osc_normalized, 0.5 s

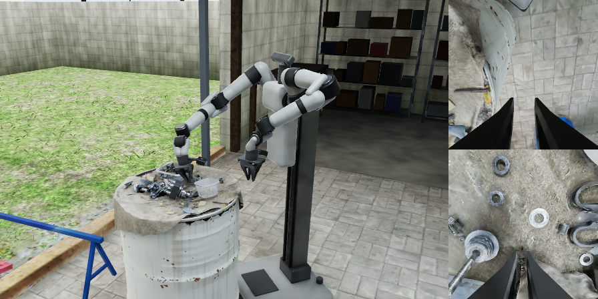R 484 21 35, -19 8 -98, 52 85 -3, 10. L 277 294 131, 0 1 -100, -59 81 1, 21. Camera 896 1711 823, -31 -89 -34, -94 33 0

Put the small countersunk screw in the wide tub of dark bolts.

[-0.001, -0.010, 0.041, 0.000, 0.000, 0.000, 1.00, 0.000, 0.000, 0.000, 0.000, 0.000, 0.000, 0.54]
